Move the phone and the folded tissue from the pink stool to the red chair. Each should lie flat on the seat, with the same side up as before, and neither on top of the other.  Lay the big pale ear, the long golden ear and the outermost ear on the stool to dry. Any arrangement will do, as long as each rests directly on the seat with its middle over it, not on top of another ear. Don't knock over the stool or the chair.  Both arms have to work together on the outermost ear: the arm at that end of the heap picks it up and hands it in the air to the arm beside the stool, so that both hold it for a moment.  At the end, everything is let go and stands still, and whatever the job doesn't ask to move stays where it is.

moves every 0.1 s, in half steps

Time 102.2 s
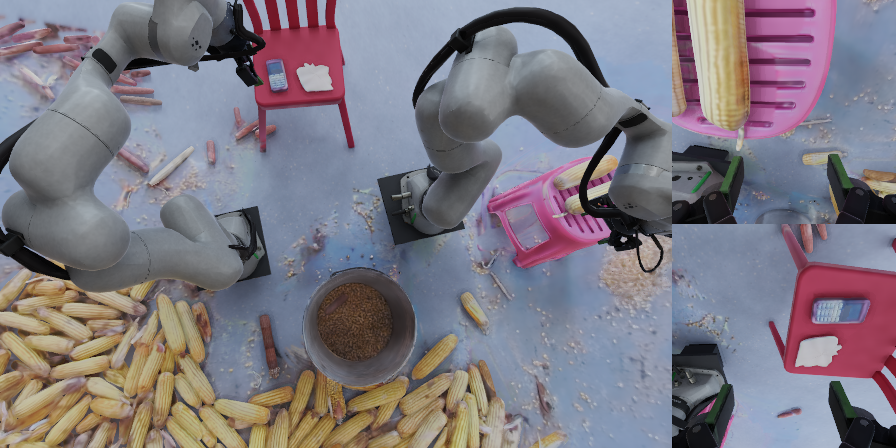C578 R447722395525597506477500597084e387654279 L665749297501600504543503410077e560652343

L432500406490494502500
L435502409490496502500
L434506406492496503500
L434508406493494501500
L435510409493494501500
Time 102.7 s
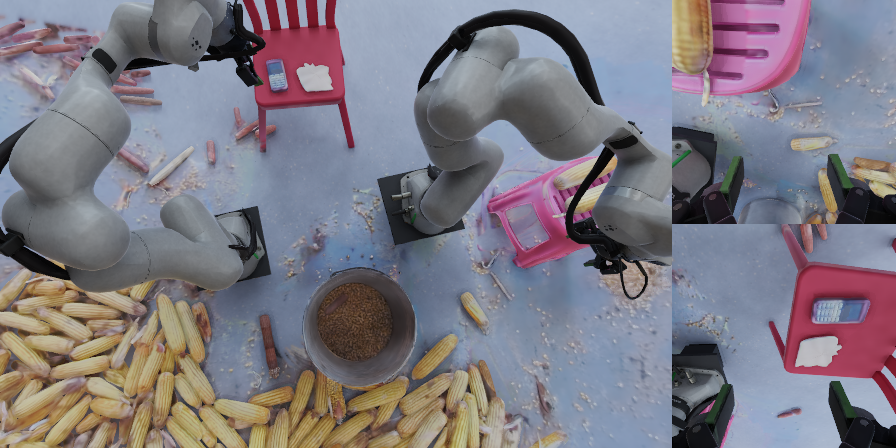C578 R447722395525597506477500597084e387654279 L656751284500600504546503411077e558653344

L437514410491494500500
L437518410491494500500
L438520411489494499500
L438526411489494499500
L438530413490494502500
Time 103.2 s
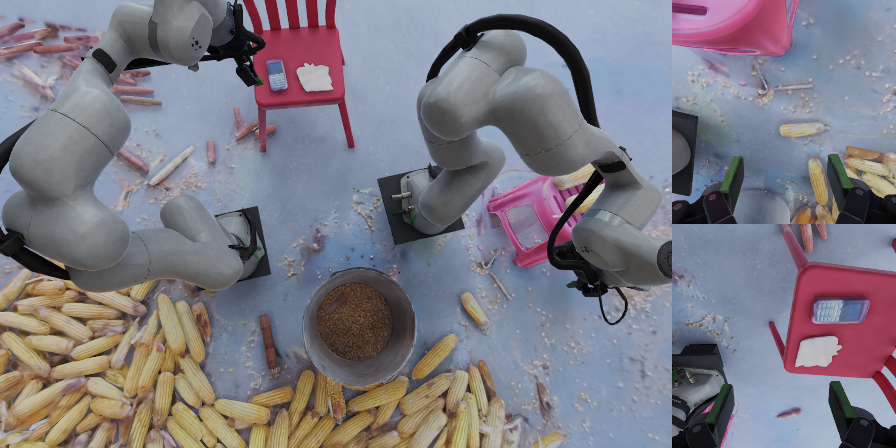C578 R447722395525597506477500597084e387654279 L645754270501600504549503413077e558653343

L438534415490494502500
L440540416492494503500
L441544414492494503500
L442546417492494503500
L441550419492494503500
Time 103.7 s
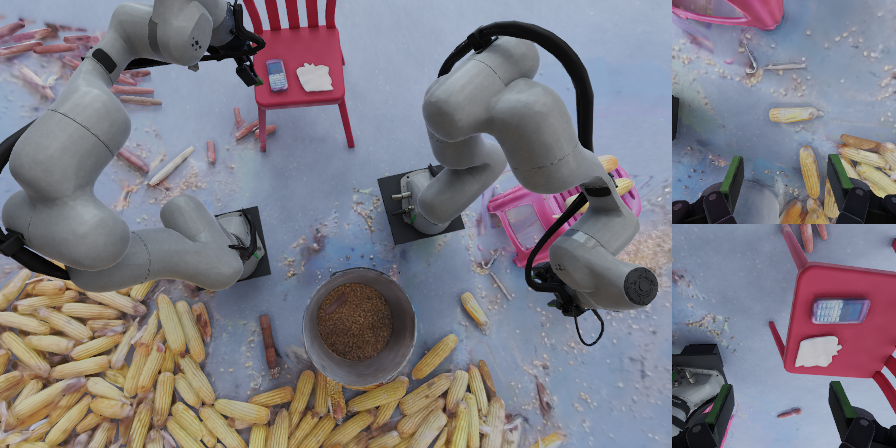C578 R447722395525597506477500597084e387654279 L633762257501600503552502415077e560652340

L440554421494494504500
L441554423494494504500
L440558425494494504500
L440560425494492504500
L441560428494492504500
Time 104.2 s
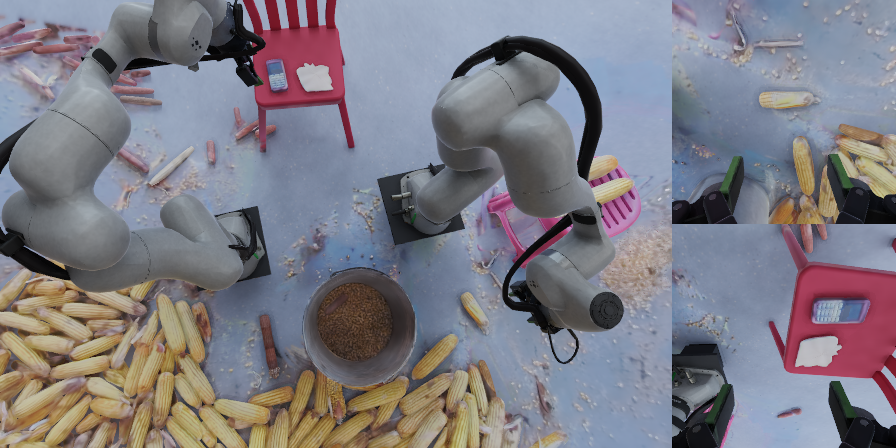C578 R447722395525597506477500597084e387654279 L623772246501600502554501416077e565650333

L441562430494492504500
L439564429494492504500
L441562430494494504500
L439564429494494504500
L439564429496492505500
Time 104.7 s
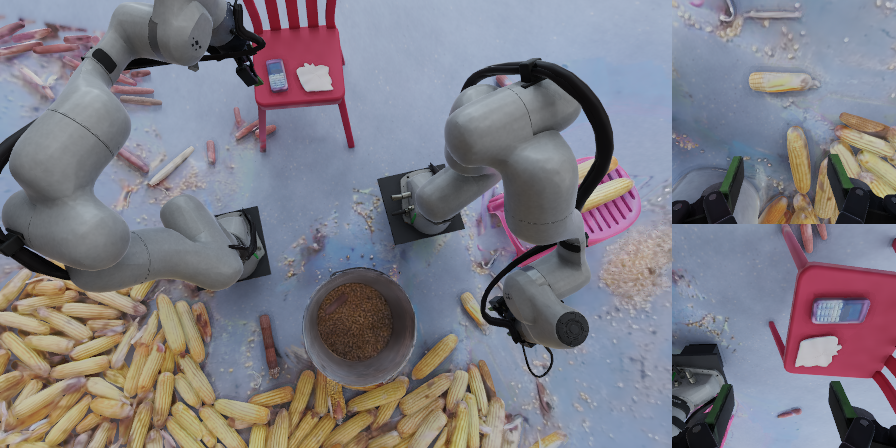C578 R447722395525597506477500597084e387654279 L613783237502600502557500418077e571648323

L441560430496492505500
L440560425496492505500
L442562421496492505500
L444562422496492505500
L444564422496494503500
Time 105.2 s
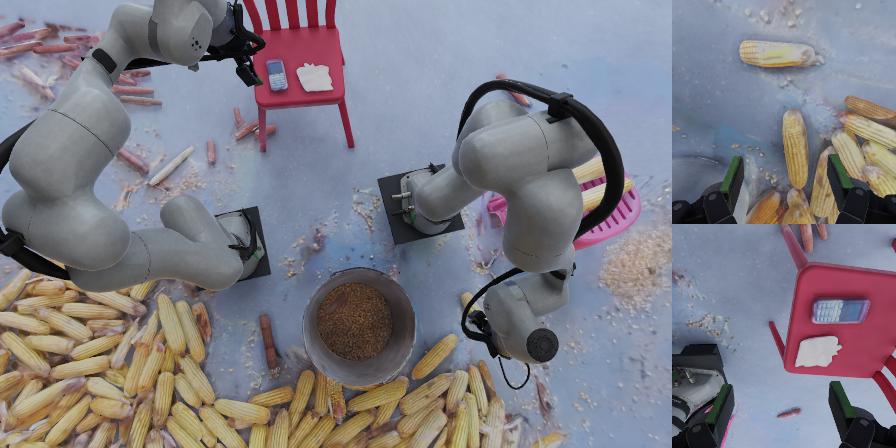C578 R447722395525597506477500597084e387654279 L603792229501600501560500420077e576649311

L444566422496494503500
L445564425496494503500
L443566424496494503500
L443564424496494503500
L446562428498494504500
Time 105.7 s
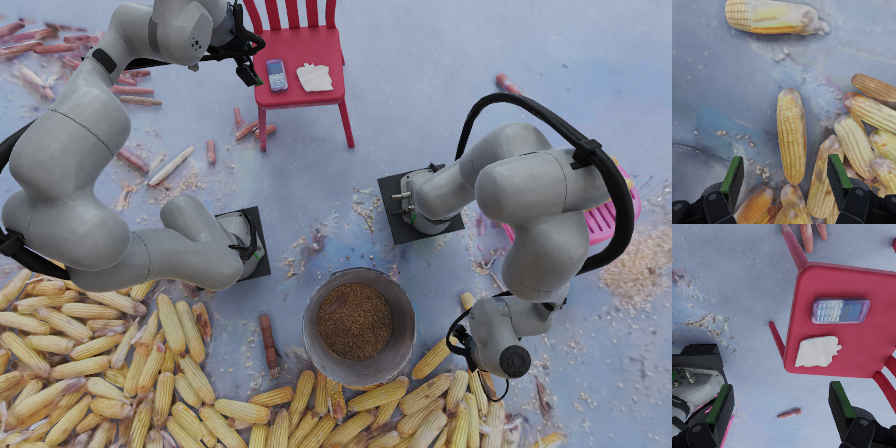C578 R447722395525597506477500597084e387654279 L593804218501600501562500422077e584653296

L460548441498494504500
L470542446
L477536451
L479534455
L480530459496496500500
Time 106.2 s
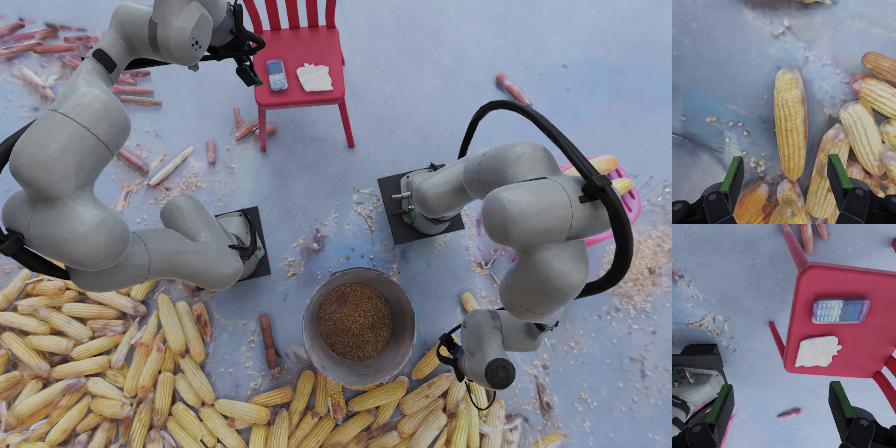C578 R447722395525597506477500597084e387654279 L586811212500600502564501423077e587658286

L482526463
L485522466
L489520468
L490518471
L490518471
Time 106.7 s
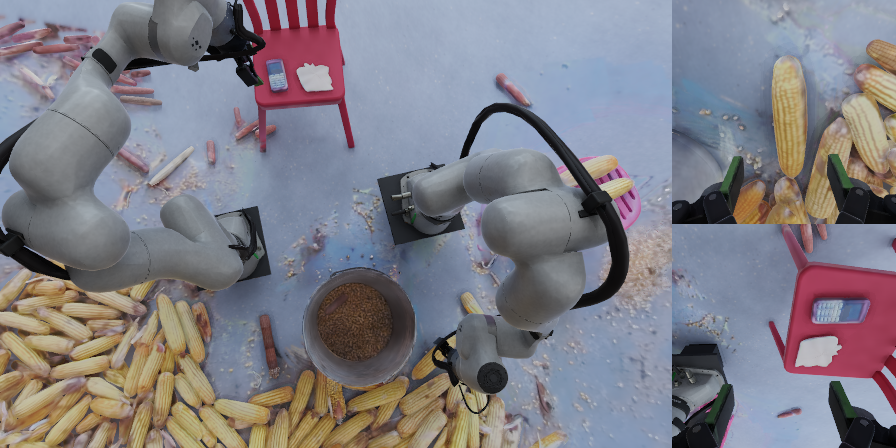C578 R447722395525597506477500597084e387654279 L584814209500600501565501424077e587660282

L491518472
L494514475
L497510479
L500508482
L501506483
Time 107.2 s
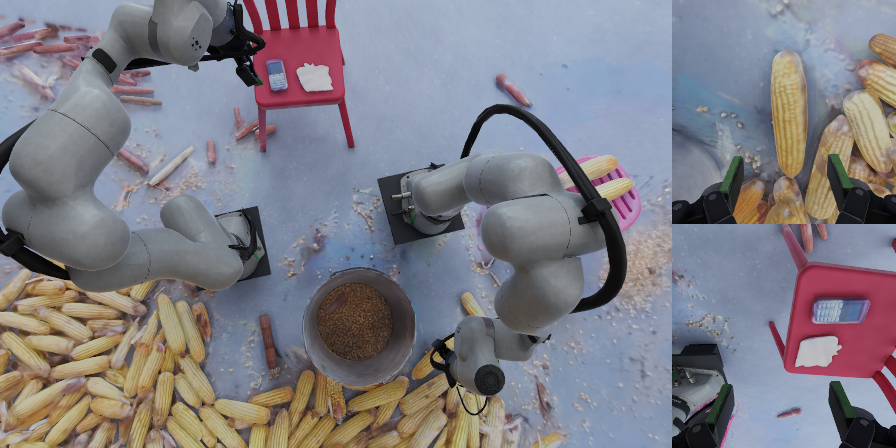C578 R447722395525597506477500597084e387654279 L583815208500600501565501424077e588661280

L501504483
L500504482
L498504486
L498504490
L500504496
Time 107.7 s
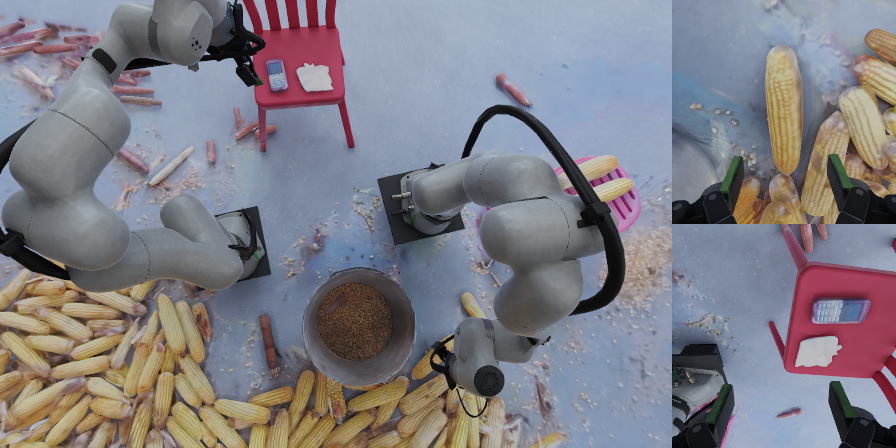C578 R447722395525597506477500597084e387654279 L582816206500600500565500424077e587662279

hold
hold
hold
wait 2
L501528503
L503558504
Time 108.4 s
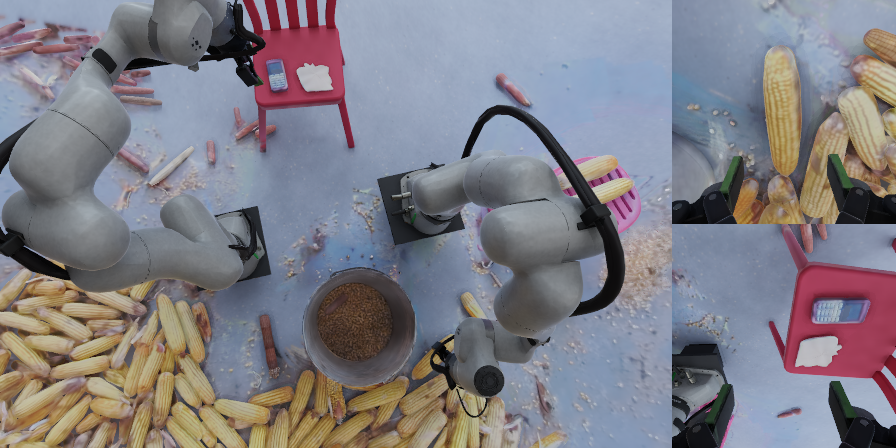C578 R447722395525597506477500597084e387654279 L583816206500600499565500424077e588662279

L502576505
L498594504
L497598501
L497592496
L498568495
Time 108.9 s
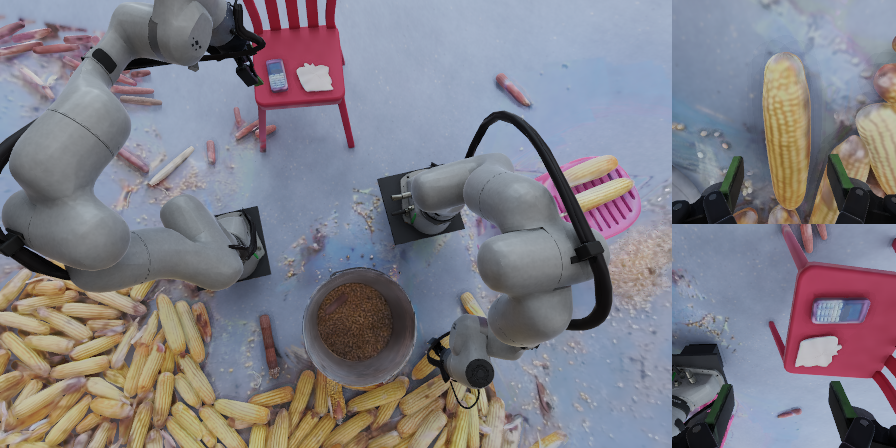C578 R447722395525597506477500597084e387654279 L583831207500600500565500424077e589671268

L499556493
L502546492
L502542492
L501538494
L501534494
